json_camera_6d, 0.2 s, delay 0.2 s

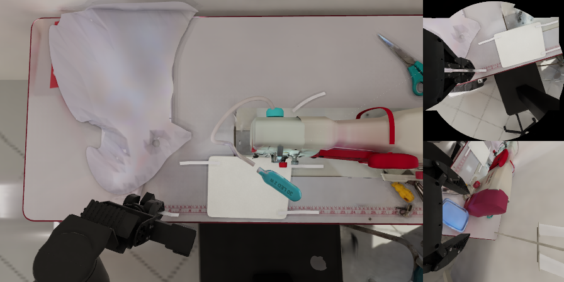R 653 90 623, -30 -69 66, 93 -37 2, 108. L -124 162 760, 13 13 98, -29 95 -8, 9. Camera 850, -3 -7 -100
{"right": {"position": [0.653, 0.090, 0.623], "rotation": [-0.228, -0.616, -0.754, 0.928, -0.373, 0.023], "gripper": 0.108}, "left": {"position": [-0.124, 0.162, 0.760], "rotation": [0.947, 0.277, -0.163, -0.293, 0.952, -0.082], "gripper": 0.009}}

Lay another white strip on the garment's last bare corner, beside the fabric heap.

{"right": {"position": [0.653, 0.090, 0.623], "rotation": [-0.228, -0.616, -0.754, 0.928, -0.373, 0.023], "gripper": 0.108}, "left": {"position": [-0.097, 0.165, 0.762], "rotation": [0.962, 0.212, -0.173, -0.229, 0.969, -0.089], "gripper": 0.000}}
